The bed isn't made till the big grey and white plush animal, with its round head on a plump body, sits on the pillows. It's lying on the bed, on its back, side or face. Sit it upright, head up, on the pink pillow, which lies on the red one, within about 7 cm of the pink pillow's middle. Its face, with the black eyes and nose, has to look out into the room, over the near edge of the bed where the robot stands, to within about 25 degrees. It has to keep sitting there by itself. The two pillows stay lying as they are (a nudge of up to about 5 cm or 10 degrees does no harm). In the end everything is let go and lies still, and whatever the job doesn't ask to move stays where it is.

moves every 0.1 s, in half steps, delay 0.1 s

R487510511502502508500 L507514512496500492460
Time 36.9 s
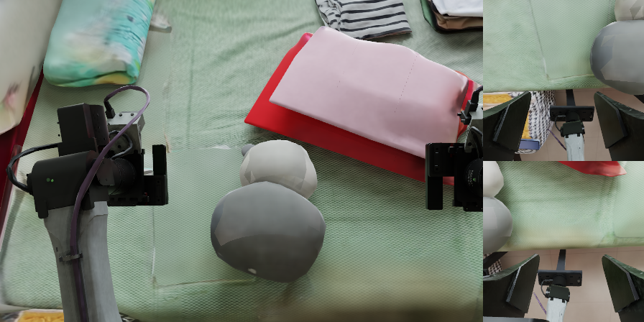C561 R572660317502588548600502491087 L432662326504589546600498496087

R475520520503506514500 L513528523491500485460
R458534535505510524500 L520550539484500473460
R441538548510512533500 L529564548480498465460
R447524543514508529500 L526550538486496469460
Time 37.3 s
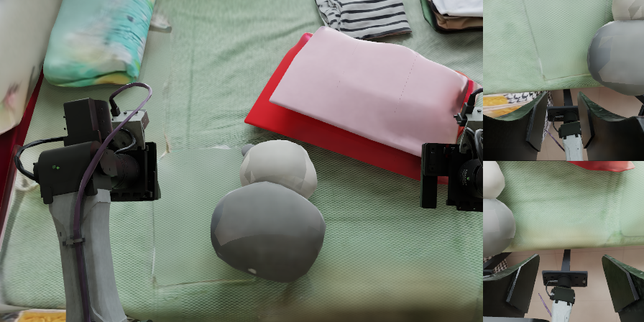C561 R570666319499589545599507487087 L433668329509591540600492495031

R443518546516510531500 L530548538486496465479
R437516550518512533500 L535546540488494461500
R446510539516510527500 L526536532490494467500
R442510542516510531500 L530546536486494463500
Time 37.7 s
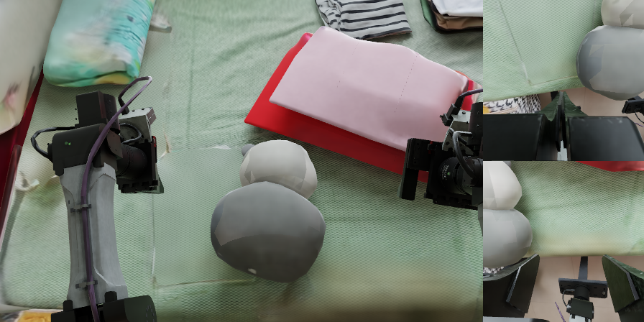C561 R563674324490588546596520482087 L436677336521592533598478498000

R439512548518512535500 L535550540483492459500
R446508537516508529500 L530536530488494467500
R440510540516508531500 L532544532484492463500
R437508546518510535500 L536546534483492459500
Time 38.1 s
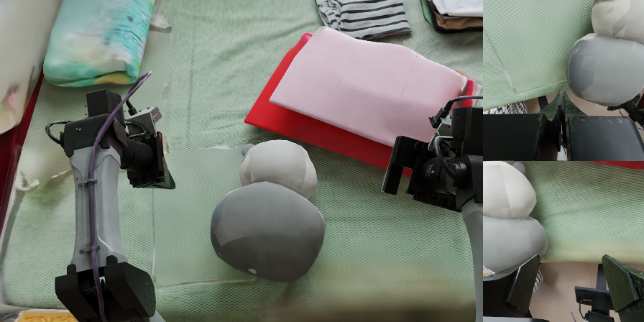C561 R556680329482586548592532477087 L439685341534590526593465502000

R427520549515510541500 L541558540479490451500
R421522551515510543500 L545570541477490449500
R421518555515510543500 L548570537475490447500
R421520555513510545500 L550564535477490447500
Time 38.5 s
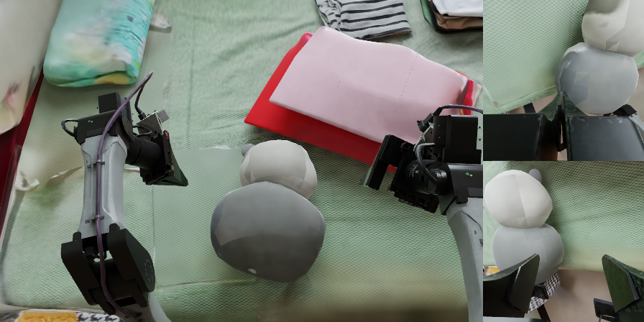C561 R548688333472581551584547472087 L444696348549585519585449510000

R421522555513510545500 L554560533477488447500
R423528555509510546500 L556562529475488445500
R441516544508506536500 L543536517481490457500
R442512542508504536500 L547536515479492457500
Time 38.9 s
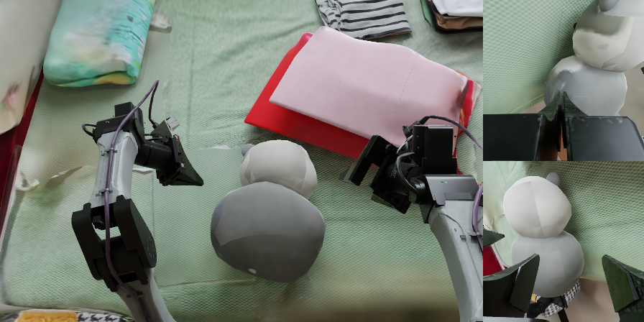C561 R538695338461575554572561468087 L450709353564575513573434519000

R440512540508504536500 L551538513477492455500
R448510531508502530500 L545530507480494463500
R448514527506500530500 L546536505478494463500
R452508527506500530500 L548528501478494463500
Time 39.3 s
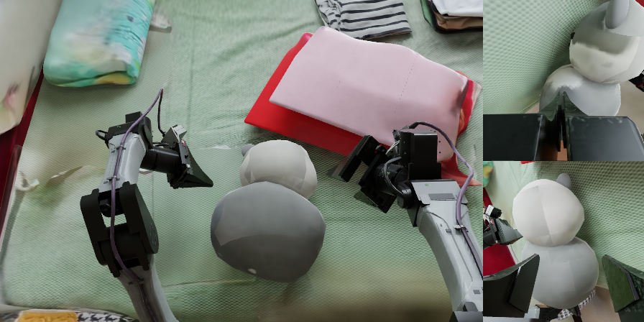C561 R532700342454569556563570465087 L454718355574566510562427527000

R449510525506500528500 L550528501478494461500
R459506519505498522500 L540522496478496469500
R463502514505498520500 L536516494480496471500
R467498514505498520500 L534508494482496473500
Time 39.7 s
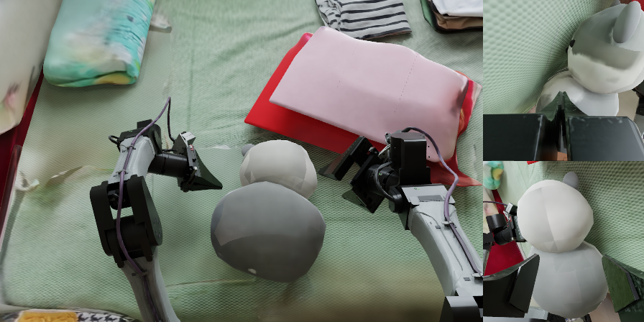C561 R528703345449564557555575464087 L459724356581559507554422532000

R467502512505496518500 L532508494482496475500
R468504508503496516500 L531510490480496475500
R470504508503496514500 L529510490481496477500
R472502506503496514500 L527508490481496477500
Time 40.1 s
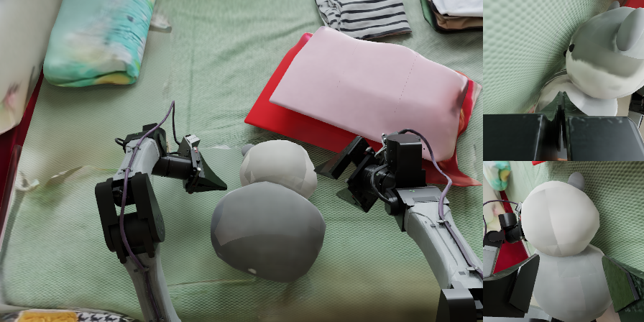C561 R525704346447561558551578464087 L461726357584554505549420534000

R472502506503494514500 L525506490481496479500
R474504504503494514500 L525506490481496479500
R476502503503494512500 L521502491483496481500
R480500501503494510500 L519498491485496483500
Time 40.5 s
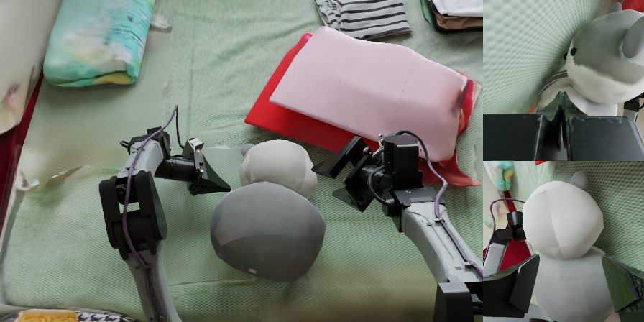C561 R524706347445559559548580464087 L463729357586550504546419537000

R480496501502494508500 L515494489485496485500
R482496499502494508500 L515494489485496485500
R482498499502494508500 L513494489485498487500
R484498499502494506500 L513494489485498487500
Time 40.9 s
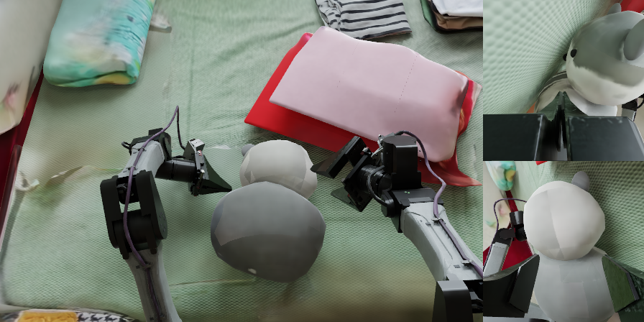C561 R523706347444558559547581465087 L464729357587549505544418538000

R486500499500496506500 L511494489487498489500
R492498498 L509492489490498493500
R496498498 L505488492492498495500
L502492494494500498500
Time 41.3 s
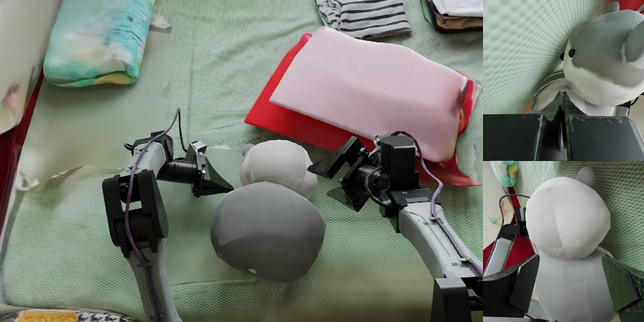C561 R521705347441556558545582466087 L465729356589545504540418541000

L500496496
hold
hold
hold
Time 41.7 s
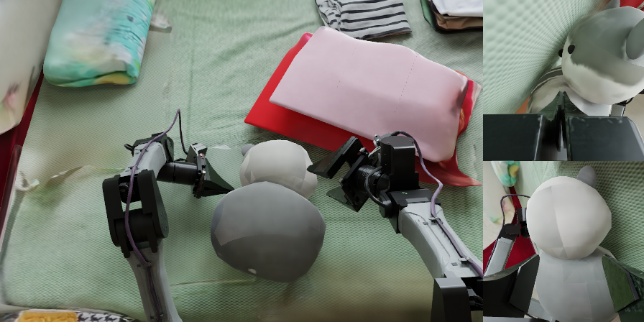C561 R521705347441556558545583466087 L466728355590544502539419544000

hold
hold
hold
hold
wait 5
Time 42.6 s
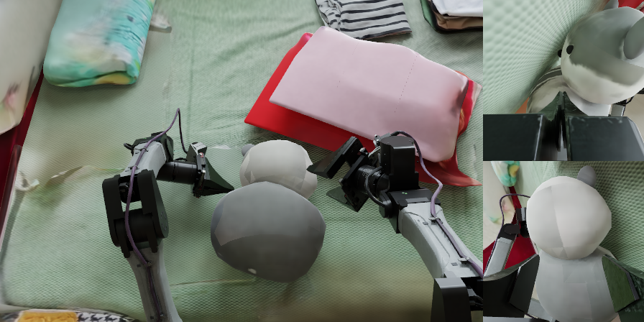C561 R521705347441556558545583466087 L466728355590544503539419544000

hold
R484524495504496502500 L521506491510506495500
R465546490506492508500 L543510483520512493500
R465544490506492508500 L545510483521512491500
R468534500508494507500 L543502485523510489500
R475514510515496509500 L532490496527506488500
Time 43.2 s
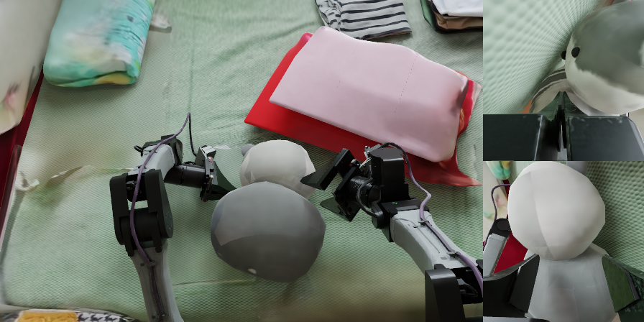C561 R517714344438556555545583466087 L471731353590543499540417539000

R479504511517496509500 L524488497523504491500
R483506509510496507500 L520486495520504493500
R487500509508498505500 L518484497516504493500
R491498509508498505500 L516480495514502493500
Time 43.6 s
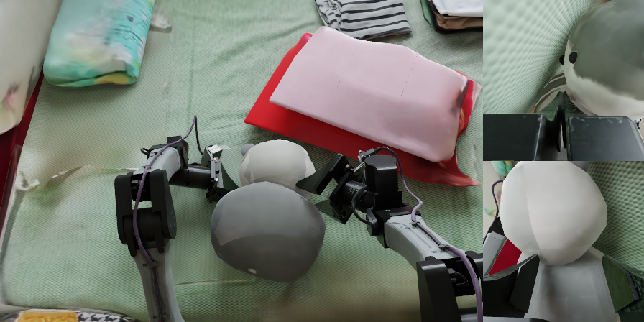C561 R514716344436552556543585470087 L474732352591541499539413532000

R492498506506498504500 L510478497512500493500
R496500506 L506478498510500493500
R488500497500494504500 L516466495505500492500
R477498489498490506500 L525456490503500486500
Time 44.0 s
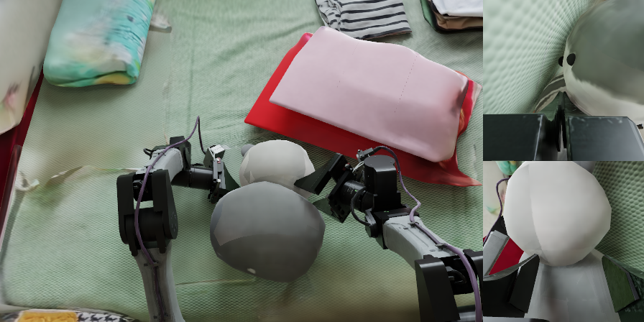C561 R513716344435550557542586473087 L475733352592540499538412530000

R469498484498486508500 L531446490501502482500
R467496482497484510500 L536438494501502480500
R477492485500488508500 L526436498505500480500
R483490489504490506500 L520432501509498479500
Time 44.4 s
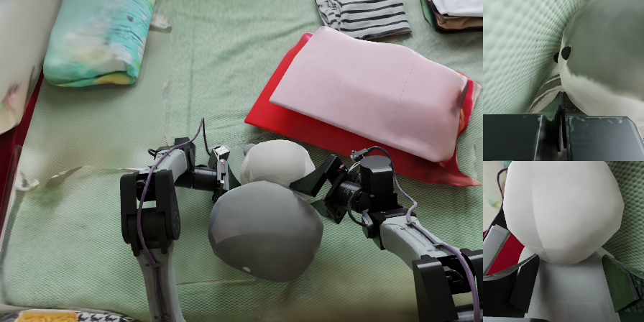C561 R510715343431548554541588475087 L478732350593537497536411530000

R492486493508492505500 L516430501513498481500
R494482494510492505500 L512428501517498483500
R494476492512490505500 L512424501521500483500
R496470492516490505500 L512418503523500481500
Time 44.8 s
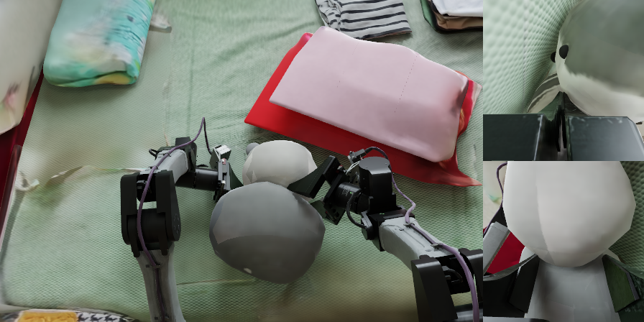C561 R509715342429546553540589477087 L479730350594535498535410527000

R497462490520488505500 L512412503527500478500
R497456490526488506500 L514406503531500478500
R499446488534486506500 L514396503541500475500
R499436488542484505500 L514388503546502473500
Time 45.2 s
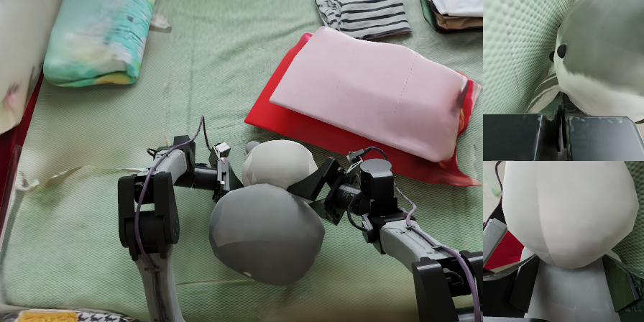C561 R508713341427542553540590483088 L479727350593536499535408520000

R501428488550482505500 L514380501552504473500
R503424488554482505500 L514376501556504470500
R503426486558482504500 L514378495556506470500
R505426486560482502500 L515378491556506470500
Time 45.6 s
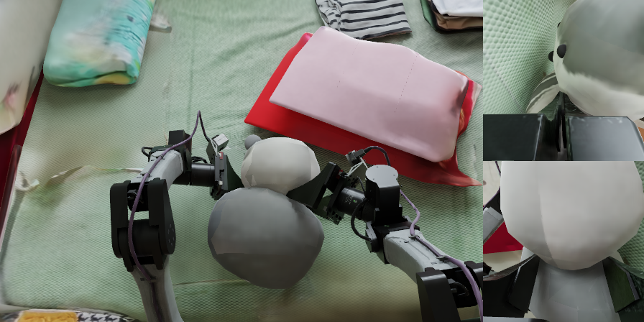C561 R508709338423534554540592499088 L479721350594535504535406502000

R505428488562484502500 L513382489554508471500
R505428490562486500500 L513384487554510471500
R505428492564486498500 L513386485554510471500
R507428490566488498500 L513388481554510473500
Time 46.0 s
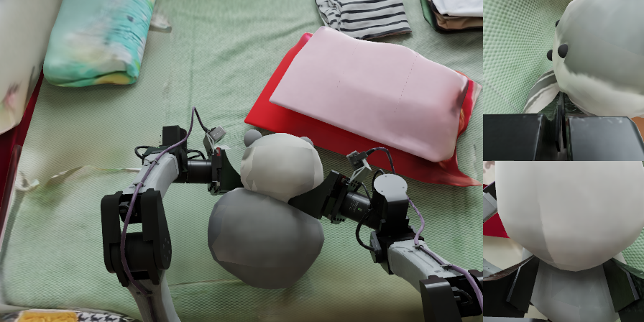C561 R508704335418521553538589524088 L479712349595531509532408479000

R507428490568488498500 L513392477555512475500
R507426492570488496500 L513392479557512474500
R507426492574488493500 L513394479559512476500
R507428492578490491500 L512396475559514476500
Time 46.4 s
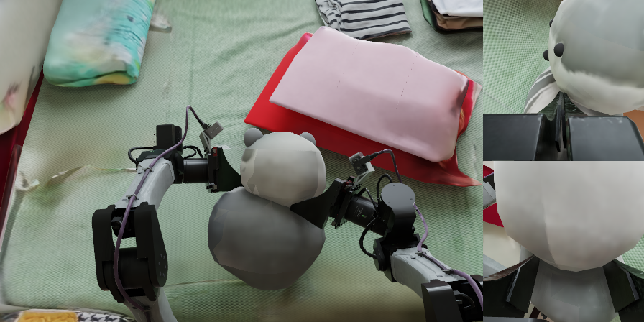C561 R509700333415511552536583542088 L480704347595527512530413461000

R509428491581492489500 L512394473559514478500
R509430491583494487500 L512396471559516478500
R509434491583494485500 L512398467559516480500
R510434493583496485500 L512398465559516480500
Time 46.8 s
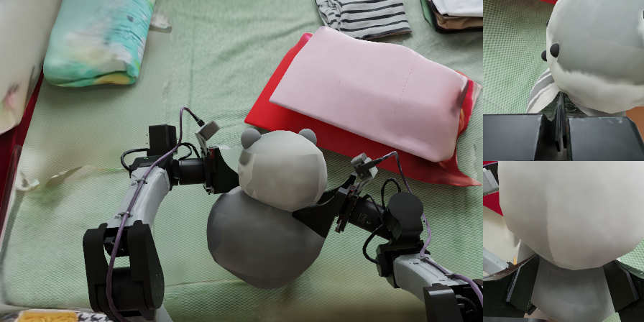C561 R509695330413501549535572560088 L480696345596524515528423443000

R512438493581498485500 L514402463559516480500
R512440493579500485500 L513404459557516482500
R512444493577502485500 L513408459555518483500
R512446495573504485500 L513410457553518485500
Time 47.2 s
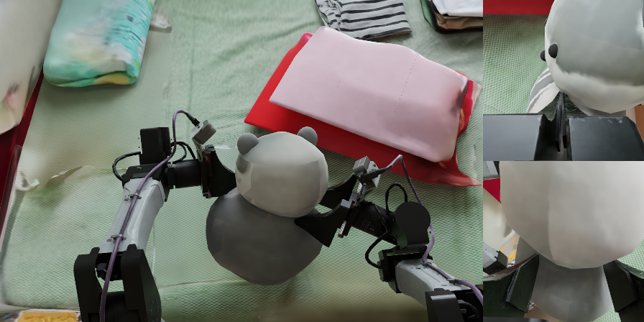C561 R509691328411495544534557575088 L479689342596521518528434430000

R510452499559506488500 L514426463541516483500
R510456501554506491500 L514432461537516486500
R510458501548506493500 L514434463533516486500
R510458503544506493500 L514436461533516486500
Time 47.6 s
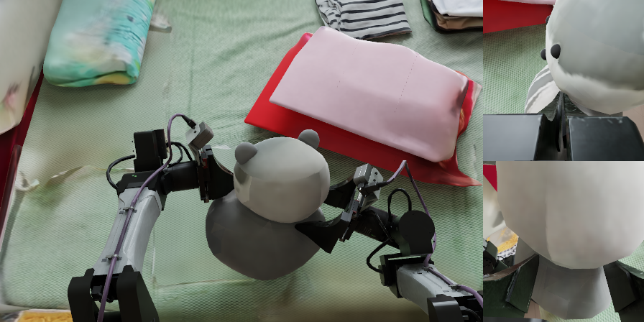C561 R509688325409490541535538586088 L479683339596519519526447419000

R510460503538506496500 L512442463527514486500
R510460503534506496500 L512444463525514486500
R510460501534508498500 L512446467525514486500
R510458501534508498500 L510448465527514488500
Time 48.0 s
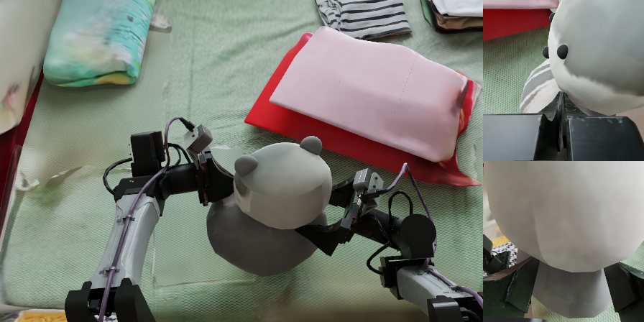C561 R509687324409489539534530589088 L480680337597517519525451416000

R510454501534508498500 L510446465529512488500
R510454503532508500500 L510446467527512488500
R510454507528510500500 L510450469523512489500
R511456511524510503500 L508452475519512489500
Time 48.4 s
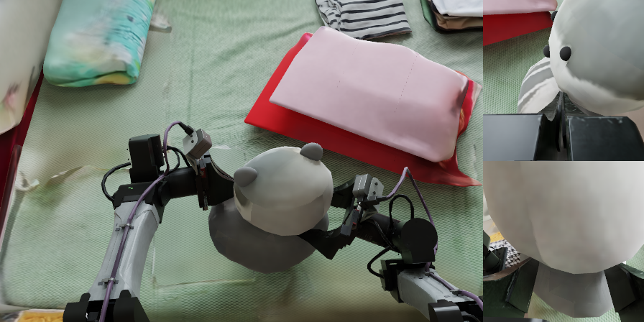C561 R509687323408489538534524591088 L480679335597516520525456414000

R511458511522510503500 L509456477517512489500
R511458511520510503500 L509456479517512489500
R511458511520510503500 L509456477517512489500
R509460511520508503500 L509456477517512489500
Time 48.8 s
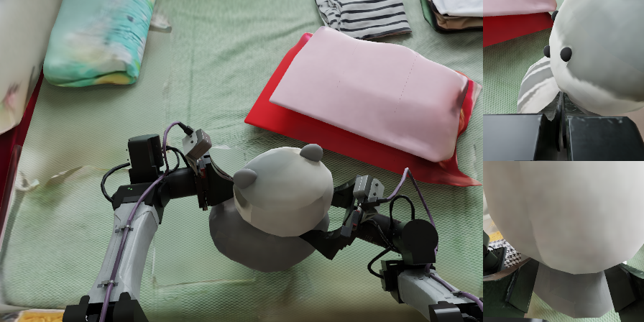C561 R509686323408488537534522591088 L480678334597516520525457413000

R507468512516508503500 L509462481515512489500
R505478514510508503500 L507474484509510491500
R505488514504506502500 L507486488503510492500
R503492514500506502500 L505492488500506494500
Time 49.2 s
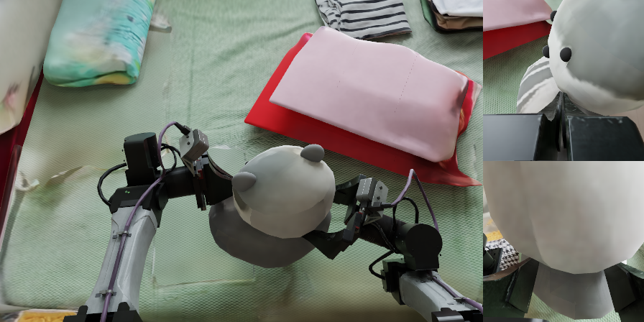C561 R510682322408485537535515593088 L480674333598512518521463409000

R503494514500506502500 L505494490498506496500
R503494514500506502500 L505498492498504496500
R503494514500506502500 L503498492496504498500
R503494514500506502500 L503498492496502498500
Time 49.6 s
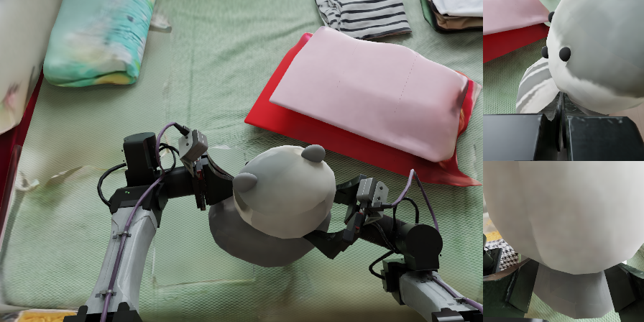C561 R510682322408485537535514593088 L481673333598511517520465408000

R503494514 L503498492494502498500
R503494514 L503498492494502498500
R501490518502504502500 L506494496492502498500
R499484524504504500500 L506490502492502498500
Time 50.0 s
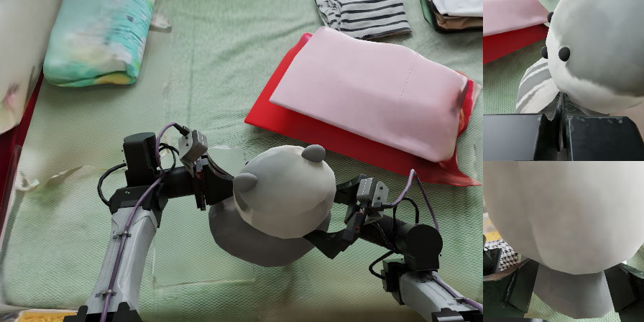C561 R510682322409484537535514592088 L481673333598510517519466408000

R498480528508502500500 L508486505492502498500
R496478530510500497500 L508482507490502501500
R496482528510500497500 L510482507488502501500
R494488528508498496500 L510488505486502501500
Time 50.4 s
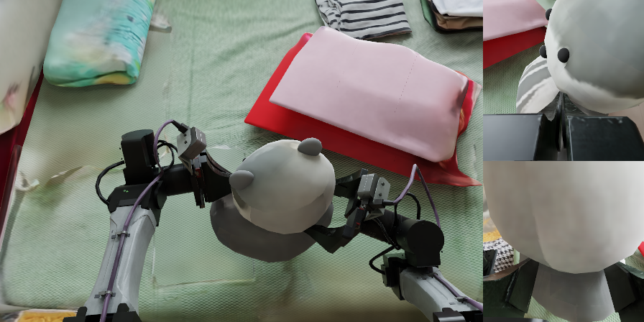C561 R510677324409482537536508593088 L480670334598510517519468407000

R490494531508496496500 L510498507482502501500
R486496533508494494500 L510502507480500501500
R477498550509486491500 L501502518482496501500
R468500558511480491500 L493502520482494501500
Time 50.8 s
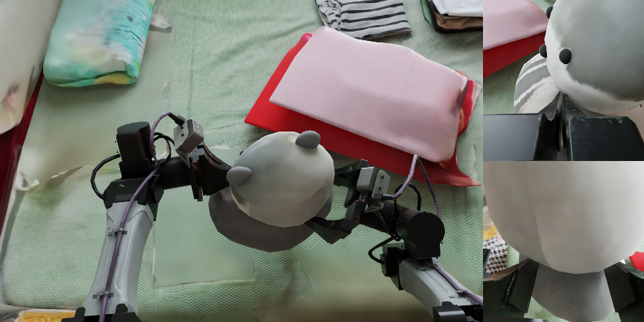C561 R509674328408482534534501594088 L480667336598510518521470407000

R471504550509484491500 L497504518482496501500
R466506540506484494500 L497504512482498499500
R462506528502482494500 L494504506480498497500
R456508531500480494500 L491506509480496497500
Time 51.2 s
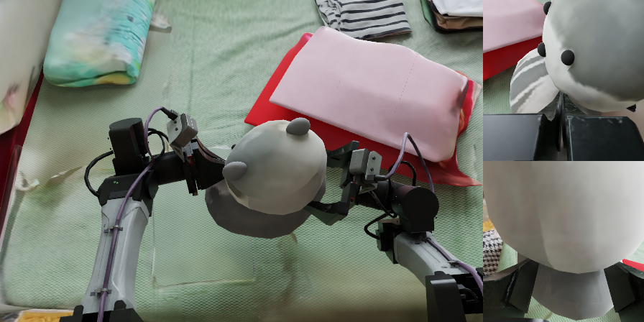C561 R507672335405484525526493596088 L477665339597511523525471408000

R461512522498484496500 L496508506482498497500
R465518518494486496500 L500510506480500497500
R467520516490488495500 L502512506480500497500
R465520518490488495500 L502512508480500497500
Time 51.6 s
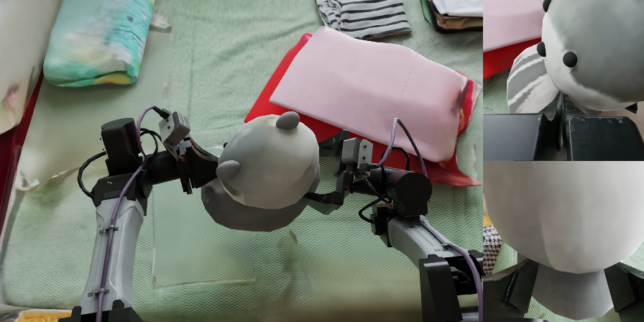C561 R505671339403485518520489597088 L474665341596511526528470409000

R463520518488488495500 L500510508480500497500
R463522518488488495500 L500510508480498497500
R463526518486488495500 L501512510480498497500
R467526512486490497500 L504512506480500497500
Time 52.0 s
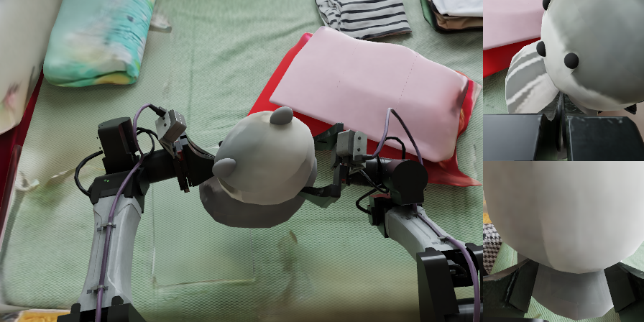C561 R503670341402487515516488598088 L472665342595511528530468410000

R469528510486492497500 L508512505482502497500
R472528506486494499500 L510512503484502497500
R472526506486494499500 L510508503484502497500
R472526504486494499500 L510508503484502497500
